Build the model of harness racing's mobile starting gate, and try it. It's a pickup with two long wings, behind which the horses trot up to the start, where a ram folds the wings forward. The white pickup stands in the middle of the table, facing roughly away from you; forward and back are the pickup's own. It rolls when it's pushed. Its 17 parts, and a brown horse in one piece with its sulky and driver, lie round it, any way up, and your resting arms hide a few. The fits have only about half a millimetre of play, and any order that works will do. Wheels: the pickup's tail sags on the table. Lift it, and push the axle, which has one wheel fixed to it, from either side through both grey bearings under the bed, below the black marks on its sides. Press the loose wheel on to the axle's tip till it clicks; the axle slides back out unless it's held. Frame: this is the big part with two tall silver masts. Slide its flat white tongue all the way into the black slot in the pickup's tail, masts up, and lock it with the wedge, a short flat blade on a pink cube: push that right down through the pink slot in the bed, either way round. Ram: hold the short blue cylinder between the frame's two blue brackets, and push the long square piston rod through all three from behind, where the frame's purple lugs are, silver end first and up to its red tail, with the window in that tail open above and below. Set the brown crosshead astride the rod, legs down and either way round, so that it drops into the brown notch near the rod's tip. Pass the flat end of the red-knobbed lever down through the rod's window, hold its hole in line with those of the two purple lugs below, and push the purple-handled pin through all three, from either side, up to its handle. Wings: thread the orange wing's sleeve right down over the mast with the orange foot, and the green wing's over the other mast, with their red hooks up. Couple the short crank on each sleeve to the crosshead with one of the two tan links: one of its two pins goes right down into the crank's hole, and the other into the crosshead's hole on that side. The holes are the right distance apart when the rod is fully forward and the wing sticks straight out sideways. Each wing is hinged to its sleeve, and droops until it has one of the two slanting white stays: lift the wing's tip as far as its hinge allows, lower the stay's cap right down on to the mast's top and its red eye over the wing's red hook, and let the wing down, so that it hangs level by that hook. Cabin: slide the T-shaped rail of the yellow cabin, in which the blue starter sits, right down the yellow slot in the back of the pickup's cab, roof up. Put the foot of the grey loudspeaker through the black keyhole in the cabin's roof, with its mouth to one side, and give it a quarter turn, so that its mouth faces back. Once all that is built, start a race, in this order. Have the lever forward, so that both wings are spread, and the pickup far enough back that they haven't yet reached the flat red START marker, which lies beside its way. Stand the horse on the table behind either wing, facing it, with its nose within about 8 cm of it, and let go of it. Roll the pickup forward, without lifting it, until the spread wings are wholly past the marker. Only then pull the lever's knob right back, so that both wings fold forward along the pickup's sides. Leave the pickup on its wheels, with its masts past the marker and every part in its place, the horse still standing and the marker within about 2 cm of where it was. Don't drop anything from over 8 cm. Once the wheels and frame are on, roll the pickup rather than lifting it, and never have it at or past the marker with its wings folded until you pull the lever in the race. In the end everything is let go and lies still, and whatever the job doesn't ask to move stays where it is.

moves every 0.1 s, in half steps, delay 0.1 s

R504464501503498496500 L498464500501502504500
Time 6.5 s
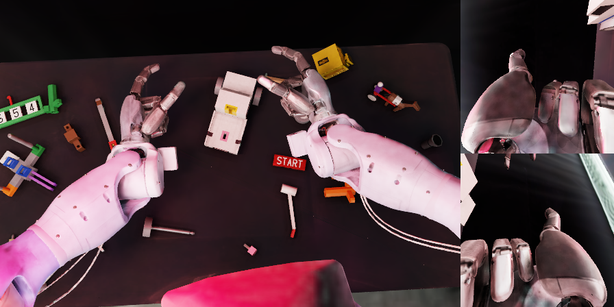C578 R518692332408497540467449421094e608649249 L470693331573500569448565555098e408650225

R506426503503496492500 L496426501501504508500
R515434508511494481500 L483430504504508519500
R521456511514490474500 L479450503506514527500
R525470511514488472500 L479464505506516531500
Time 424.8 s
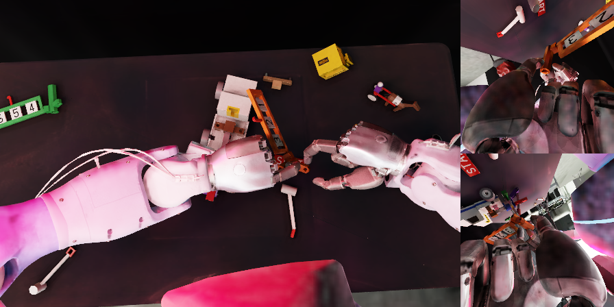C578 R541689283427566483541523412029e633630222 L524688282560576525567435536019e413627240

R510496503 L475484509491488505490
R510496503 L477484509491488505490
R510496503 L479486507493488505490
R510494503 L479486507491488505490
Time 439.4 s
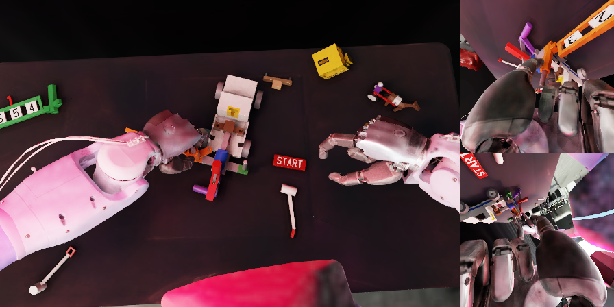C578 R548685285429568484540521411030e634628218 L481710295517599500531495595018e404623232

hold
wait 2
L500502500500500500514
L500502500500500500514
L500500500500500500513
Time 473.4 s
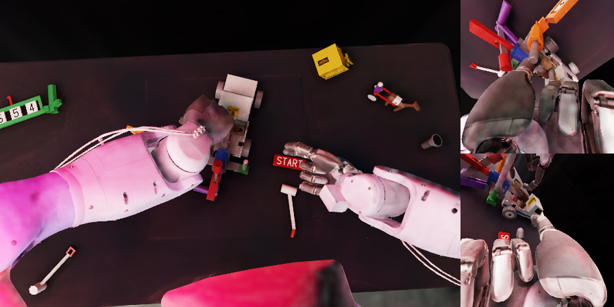C578 R531715296408511537490401504032e624644233 L490710305487599511528493596030e423615247

L446434529501490506500
L435442534501490506500
L431444535501490506500
L444456529501492506500
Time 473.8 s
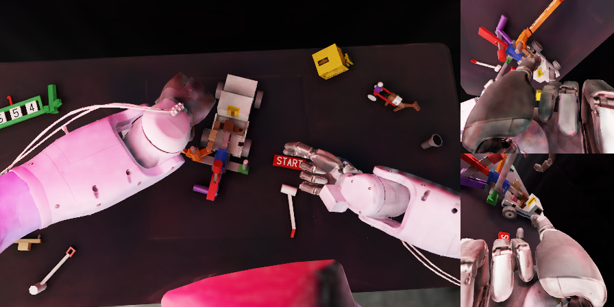C578 R531715296408511537490401504032e624644233 L479696311482598511522493597030e418607243

L457468522499494504500
L468480516500494502500
L474486513502494502500
L476492511499496504500
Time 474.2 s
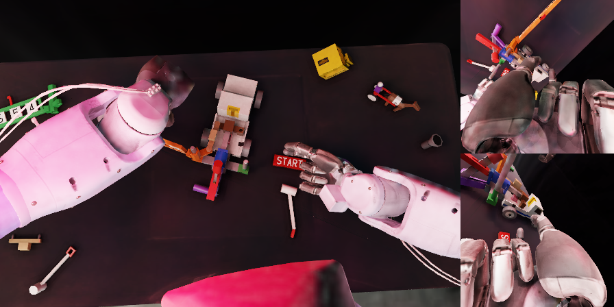C578 R531715296408511537490401504032e624644233 L470690315479597510518494598030e415604240

L474494513
L474498511500496502500
L474502513
L474506511502496502500
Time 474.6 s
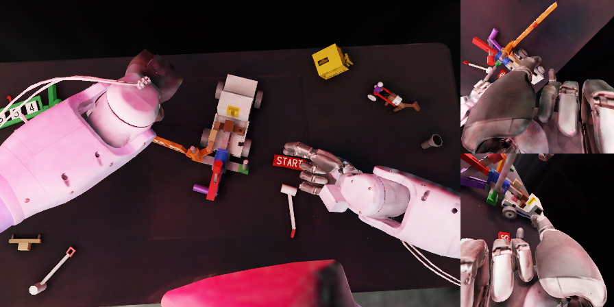C578 R531715296408511537490401504032e624644233 L465690317477597509515495599030e415603240

L476508511501496504500
L476508511
L476510511500496502500
L476510511500496502500
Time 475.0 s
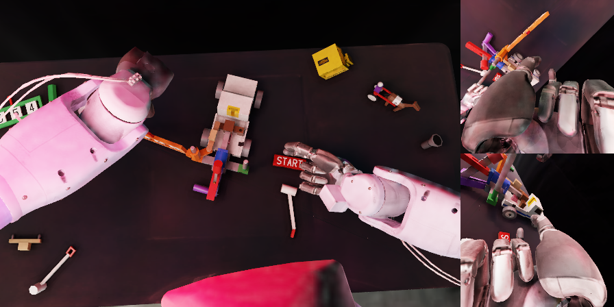C578 R531715296408511537490401504032e624644233 L460692320475596508513495599030e414604240

L477510509500496502500
L477510509502496502500
L477510509501496504500
L475510509
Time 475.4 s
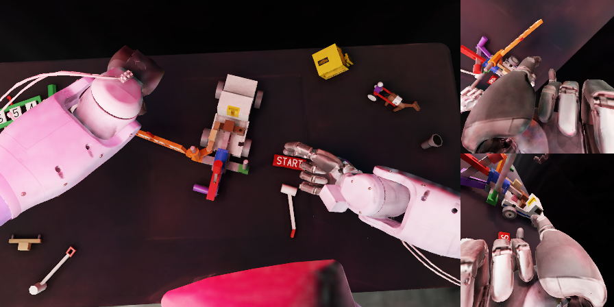C578 R531715296408511537490401504032e624644233 L455694321473596507510495599030e414605240

L477510509500498502500
L477510509500496502500
L477510509
L477510509502496502500
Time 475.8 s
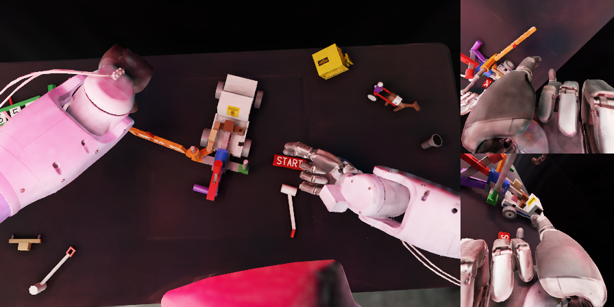C578 R531715296408511537490401504032e624644233 L450697323471595506508496600030e414607240

L475510507499496504500
L475510509499496504500
L477510507
L477510507502496502500
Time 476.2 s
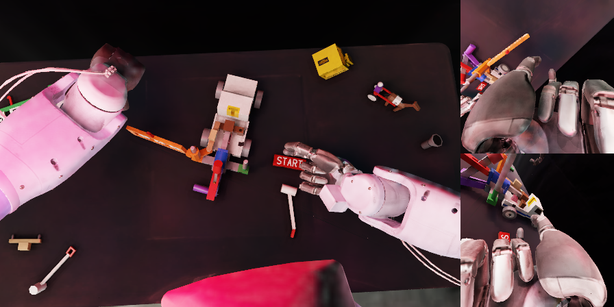C578 R531715296408511537490401504032e624644233 L444699325468595505505496600030e414608240

L475508507
L475510507499496504500
L475510507
L475510505500496502500
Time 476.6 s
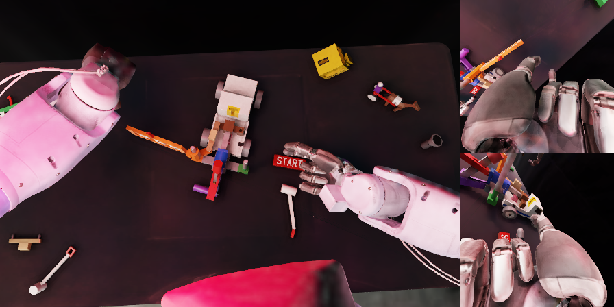C578 R531715296408511537490401504032e624644233 L439701326466594504502496600030e414609241

L475510507
L475510507502496502500
L475510505501496504500
L475510505
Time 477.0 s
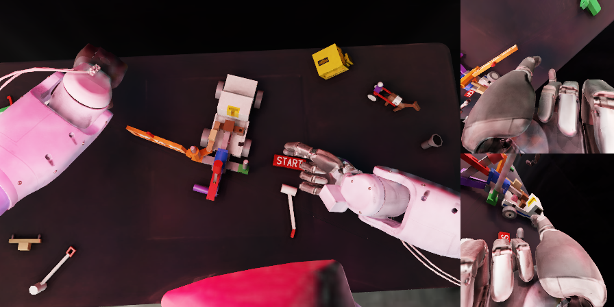C578 R531715296408511537490401504032e624644233 L434704327465594504500496600030e414611241

L475510505499496504500
L475510505
L475510505500496502500
L475510505502496502500
